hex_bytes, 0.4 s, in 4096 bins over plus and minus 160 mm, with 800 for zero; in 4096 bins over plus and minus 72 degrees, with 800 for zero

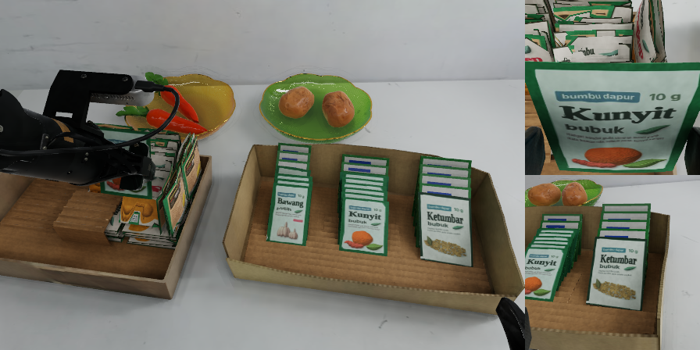R 301 390 174, -7 27 96, 100 8 6, 100. L -194 339 348, 13 79 59, 98 -2 -19, 75. Camera 530, -2 72 70, 100 2 0

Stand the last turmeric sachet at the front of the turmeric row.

8008008008008008000007CCE029207FA79380548F
